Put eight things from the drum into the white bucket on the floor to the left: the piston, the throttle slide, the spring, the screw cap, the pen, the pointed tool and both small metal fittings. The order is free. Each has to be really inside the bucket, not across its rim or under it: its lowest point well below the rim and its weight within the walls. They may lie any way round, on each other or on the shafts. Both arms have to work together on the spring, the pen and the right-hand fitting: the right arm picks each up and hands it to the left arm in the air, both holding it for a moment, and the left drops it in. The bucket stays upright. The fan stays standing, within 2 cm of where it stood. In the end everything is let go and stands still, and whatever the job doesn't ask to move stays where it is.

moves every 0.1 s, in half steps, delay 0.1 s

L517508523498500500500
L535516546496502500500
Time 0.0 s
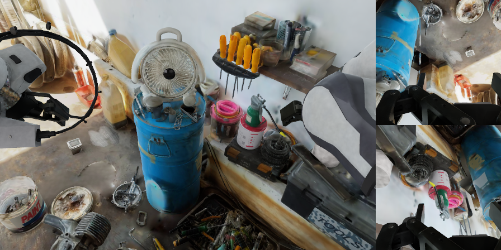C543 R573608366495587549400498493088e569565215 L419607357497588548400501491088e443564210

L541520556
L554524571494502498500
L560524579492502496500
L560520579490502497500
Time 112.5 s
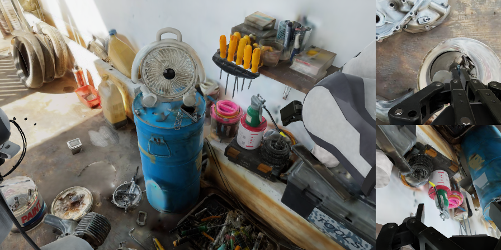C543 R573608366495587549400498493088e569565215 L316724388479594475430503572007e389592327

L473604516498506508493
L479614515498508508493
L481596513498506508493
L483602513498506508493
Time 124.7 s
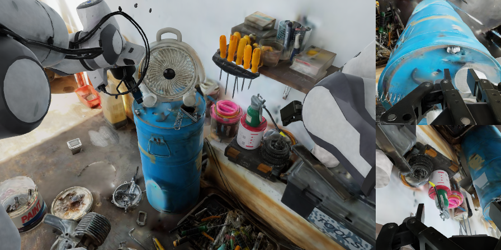C543 R573608366495587549400498493088e569565215 L459639429522596516451497587028e435545303

L498502498
L498502498
L498502498
L498502498
L498502498
L498502498
L496524496500500500506
L494540494502500498506
L494542494502500498506
L494546500
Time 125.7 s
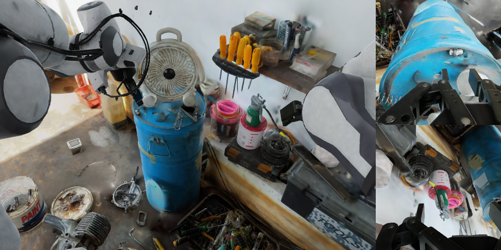C543 R573608366495587549400498493088e569565215 L459642428522596515451497587034e435545303

L494542504
L494540508504502496500
L495536510504502496500
L497534514504502494500
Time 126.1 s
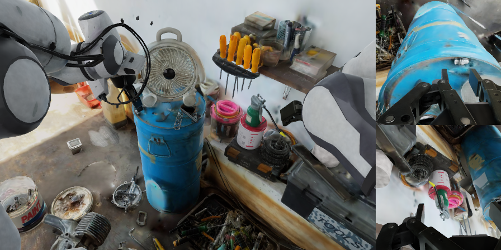C543 R573608366495587549400498493088e569565215 L459647426522596515450497587034e435545303

L497532516504504494500
L499532516504504496500
L499528516504504496500
L499528516504504496500
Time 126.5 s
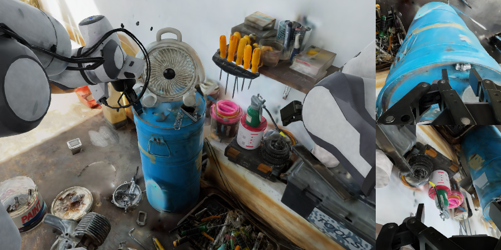C543 R573608366495587549400498493088e569565215 L459650426522596515450498587034e435545304

L499528516504504496500
L499524516506504496500
L499520516506504496500
L499518514504504496500
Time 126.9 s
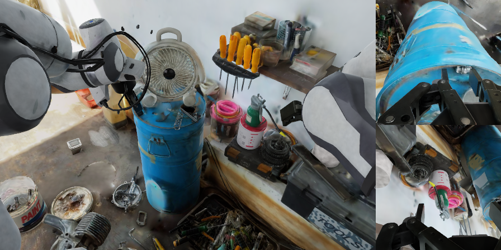C543 R573608366495587549400498493088e569565215 L459651426522596516450497586034e435546305

L499518512504504496500
L499518512504504496500
L499518512504504496500
L499518512504504496500
L499518512504506496500
L499518510
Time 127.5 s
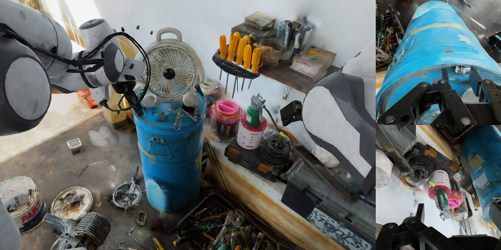C543 R573608366495587549400498493088e569565215 L459651427523596517451496587034e434546305

L498514508
L496508506
L496504506
L496502506
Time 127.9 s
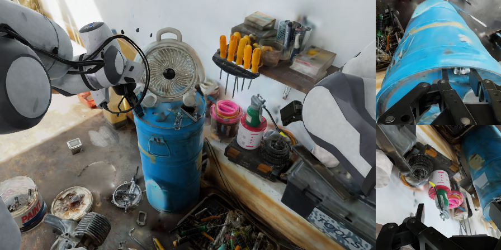C543 R573608366495587549400498493088e569565215 L459653427524596517452497588034e434546306

L494502506
L494502506
L496502506
L496502506
L496502506
L494502506
L496502506
L496502506
L495506510
L493508514
L493508514
L493506512
L493504512500500500466
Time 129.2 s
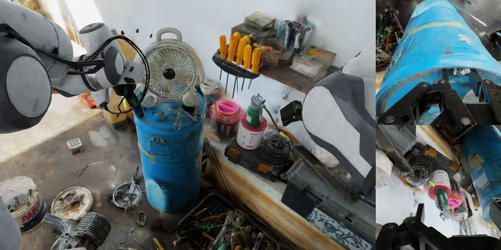C543 R573608366495587549400498493088e569565215 L459654428524596517452497588034e434546306

L493504510500500500466
L493502510500500500467
L492498508500500500479
L494498508500500500479
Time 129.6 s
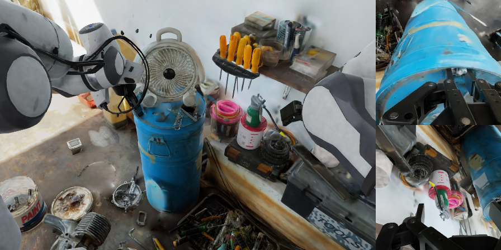C543 R573608366495587549400498493088e569565215 L459653428524596517451497587022e434547306

L496498508500500500479
L496498508
L496498508
L496498508
L496498508
L496484508
L496468506
L484452499
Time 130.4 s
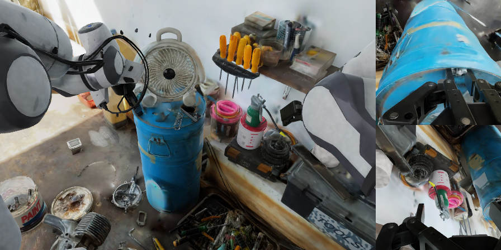C543 R573608366495587549400498493088e569565215 L458652429524595518451496587022e434546306

L471442490
L463446480
L461454474
L468466472
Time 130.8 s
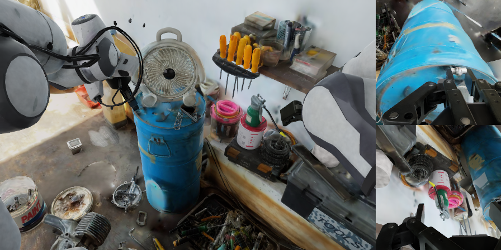C543 R573608366495587549400498493088e569565215 L453647430524596518451496587022e433546305

L476474471
L484480471
L486482471
L488482471
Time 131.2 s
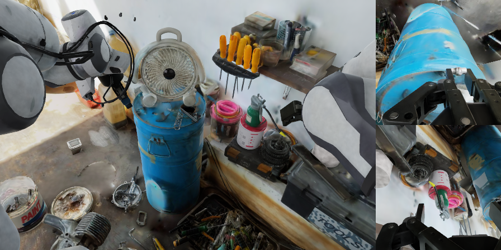C543 R573608366495587549400498493088e569565215 L449645429524595518451496587022e433545304

L488482471
L488482469
L494484470
L498486472
